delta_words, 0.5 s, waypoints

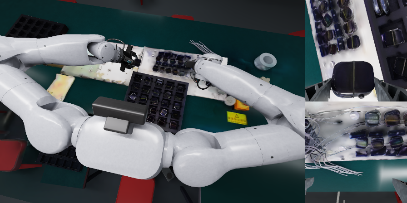R 258 615 395, 14 81 57, -97 0 24, 82. L -106 631 434, 45 82 34, -39 53 -75, 44. Camera 864, 0 96 28, 100 0 0

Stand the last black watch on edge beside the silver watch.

R right 0 open 1 L right 34 down 56 near 28 tipaway 8 cw 24 tipleft 25 close 44
